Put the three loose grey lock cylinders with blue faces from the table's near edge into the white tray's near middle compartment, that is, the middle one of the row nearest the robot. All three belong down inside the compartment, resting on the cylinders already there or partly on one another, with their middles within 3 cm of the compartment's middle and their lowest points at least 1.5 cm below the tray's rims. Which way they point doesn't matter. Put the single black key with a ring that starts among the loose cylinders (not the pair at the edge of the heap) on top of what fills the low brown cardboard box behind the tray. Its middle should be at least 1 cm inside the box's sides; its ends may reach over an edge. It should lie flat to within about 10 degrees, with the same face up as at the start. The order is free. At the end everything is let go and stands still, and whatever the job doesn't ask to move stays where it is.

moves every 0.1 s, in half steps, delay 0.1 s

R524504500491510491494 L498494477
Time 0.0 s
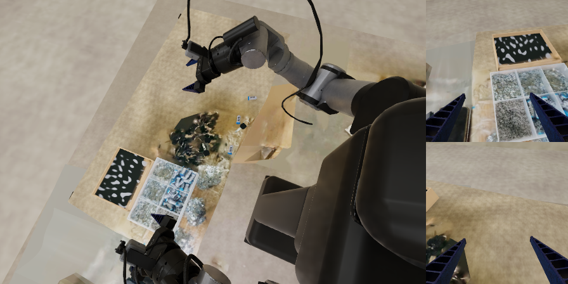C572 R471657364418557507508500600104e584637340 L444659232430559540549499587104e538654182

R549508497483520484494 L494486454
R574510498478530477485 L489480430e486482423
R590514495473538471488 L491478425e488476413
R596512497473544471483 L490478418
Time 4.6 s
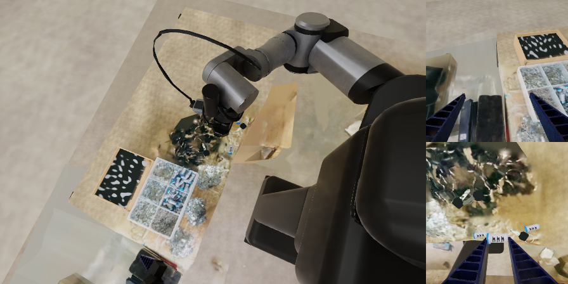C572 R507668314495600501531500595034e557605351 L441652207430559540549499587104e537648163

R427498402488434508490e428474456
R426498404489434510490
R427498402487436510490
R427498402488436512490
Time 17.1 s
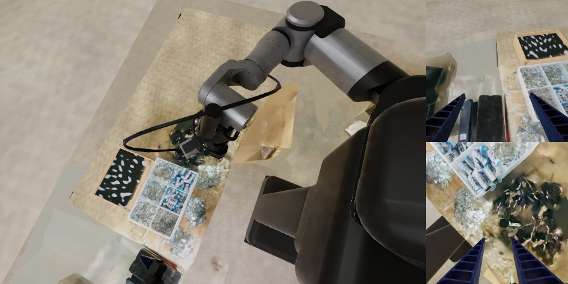C572 R496668299478597487453502588043e554596351 L441652207430559540549499587104e537648163

R591502614501548502500
R591502614502548504500
R581524601500546504500
R573544589500542504500
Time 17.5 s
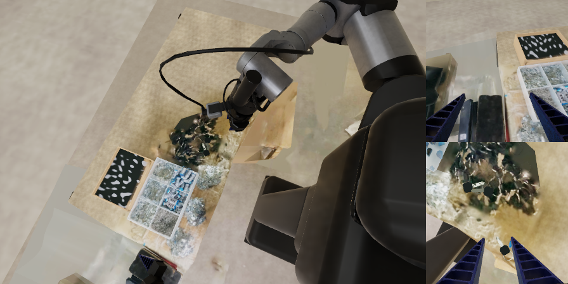C572 R513668323472596496488501599043e580589362 L441652207430559540549499587104e537648163

R554552558498528501500
R536552534498516501500
R518530514500508500500e517514499
R512512506e508512498
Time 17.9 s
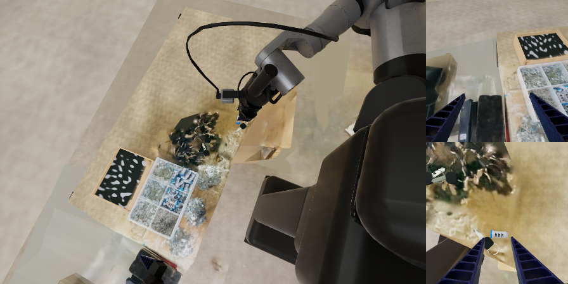C572 R522677334470595501506501600043e593585363 L441652207430559540549499587104e537648163

hold
hold
hold
R501520497500506500500
R504538498500512500500
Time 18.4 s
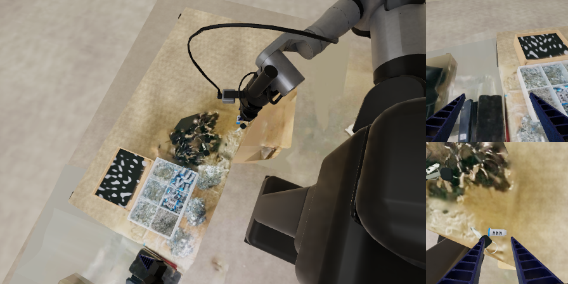C572 R523678335470595502508501600043e593587363 L441652207430559540549499587104e537648163

R509546496499510498500
R508540498
R505528497
R504520500
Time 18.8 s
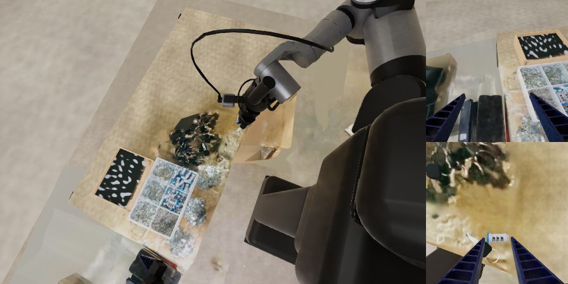C572 R523686334470595503512501599043e592592363 L441652207430559540549499587104e537648163

R504512498499502498479
R504508500499502498479
R502504499500500500488
R502504499500500500489
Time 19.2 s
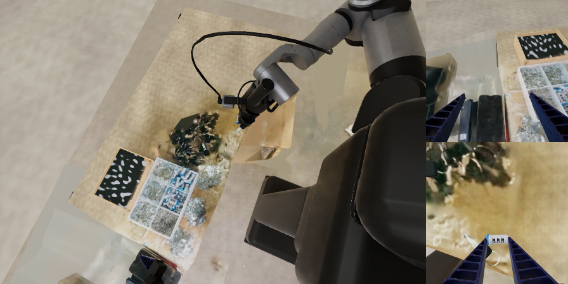C572 R523688334470595503513501599034e592593363 L441652207430559540549499587104e537648163

R504504500499500498489
R506504499
R504502500
R504502498
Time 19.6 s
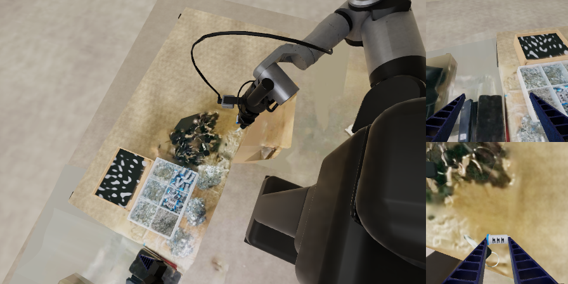C572 R523688334470595503513501599034e592593363 L441652207430559540549499587104e537648163

R504502498
R504502500
R504502500
R504502498
R504502498
R504502498
R504502498
hold
R503476501
R503448501
R479408488501484502490
